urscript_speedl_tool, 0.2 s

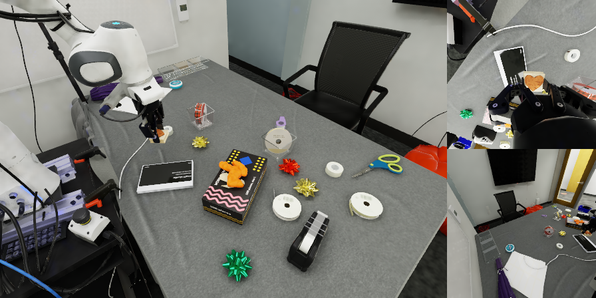R -247 464 584, 2 100 2, 11 -2 99, 51. Camera 611, -4 68 73, 100 5 0

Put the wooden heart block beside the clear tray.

speedl(in_tool([0.000, 0.094, 0.002, 0.00, -0.02, -0.17]), a=5)
rq_move(223)
